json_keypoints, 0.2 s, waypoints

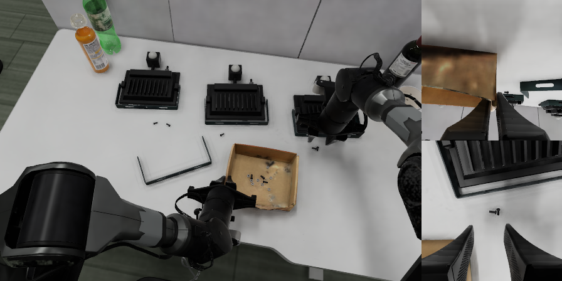R 392 -227 66, 2 0 -100, -4 -100 0, 35. L 240 -20 50, 73 -4 -68, -2 100 -8, 6. Camera 13 -28 705, 45 9 -89, 19 -98 0
{"right": {"points": [389.7, -226.5, 185.9, 393.1, -199.4, 65.8, 391.0, -254.7, 66.0]}, "left": {"points": [152.6, -14.4, 132.1, 240.1, -6.6, 49.4, 240.6, -32.6, 51.5]}}

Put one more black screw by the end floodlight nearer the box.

{"right": {"points": [350.4, -181.0, 228.5, 346.1, -154.8, 108.1, 358.0, -209.5, 108.8]}, "left": {"points": [152.4, -14.3, 132.3, 240.1, -7.9, 49.7, 240.5, -31.1, 51.6]}}
